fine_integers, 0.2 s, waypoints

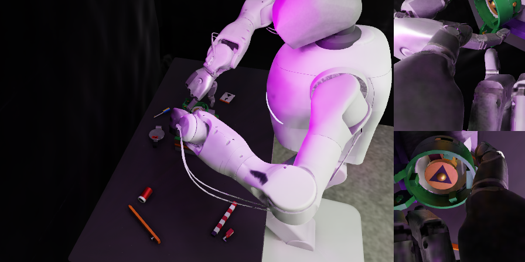R 425 2 182, 15 -20 -97, -80 -60 0, 90, tips -63 -42 201, -62 -149 200, -28 -77 98, -6 -78 91, 12 -85 82. L 423 109 238, -22 -80 -56, 92 1 -38, 28, tips -47 78 196, -46 114 195, -26 79 99, -6 81 93, 13 87 83. Camera 227 890 994, 16 -67 -72, -97 -22 0
42489,236,18158,26871,-13510,3375,8966,-6309,-4198,20057,-6185,-14920,19978,-2796,-7712,9801,-640,-7763,9148,1235,-8467,8167,42308,10938,23827,15649,19374,-12097,2763,-4731,7841,19587,-4580,11358,19542,-2631,7932,9909,-607,8147,9347,1280,8659,8312

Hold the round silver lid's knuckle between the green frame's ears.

42436,322,18568,26882,-13519,3402,9271,-6295,-4237,20067,-6165,-14874,19990,-2796,-7712,9801,-641,-7764,9148,1235,-8468,8167,42311,10935,24048,15640,19392,-12119,3014,-4706,7892,19570,-4558,11295,19520,-2631,7932,9908,-607,8148,9347,1280,8659,8312
